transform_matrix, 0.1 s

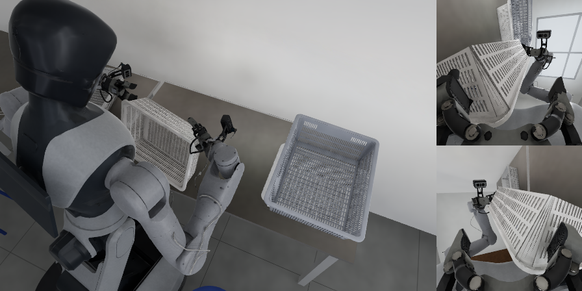R 354 -123 300, 35 89 -30, 3 -33 -94, 121. L 355 185 304, 35 -89 -29, -4 -33 94, 121. Camera -165 -615 1215, 46 34 -82, 59 -81 0
right matrix: 0.937 0.027 0.348 0.354 -0.321 -0.330 0.888 -0.123 0.139 -0.944 -0.300 0.300; gripper: 0.121
left matrix: 0.935 -0.038 0.353 0.355 0.322 -0.327 -0.888 0.185 0.149 0.944 -0.294 0.304; gripper: 0.121

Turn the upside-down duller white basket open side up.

right matrix: 0.938 0.020 0.345 0.382 -0.324 -0.293 0.899 -0.120 0.119 -0.956 -0.269 0.287
left matrix: 0.935 -0.020 0.353 0.383 0.332 -0.296 -0.896 0.184 0.122 0.955 -0.270 0.289
